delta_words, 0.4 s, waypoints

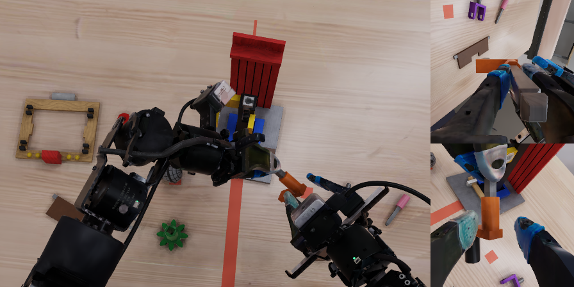R 116 752 199, -45 44 78, 69 -38 62, 32. L 78 749 228, 84 54 -1, 55 -84 1, 8. Camera 909, 0 94 33, 100 0 0

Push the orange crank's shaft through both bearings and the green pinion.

R left 8 down 10 away 10 tipnear 1 close 1 L right 0 close 8
